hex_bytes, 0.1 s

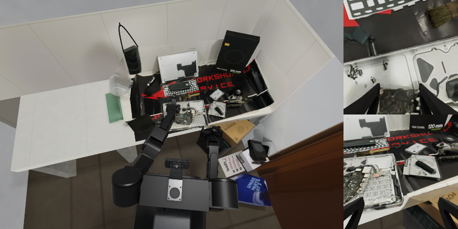R 277 1176 467, 7 36 93, 100 2 -8, 99. L 24 1262 667, 8 85 51, 99 -1 -13, 52. Camera 1292, 1 90 43, 100 -1 0

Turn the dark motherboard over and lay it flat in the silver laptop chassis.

8207F38278647BB87702E81D80E7D07DB8057E5994
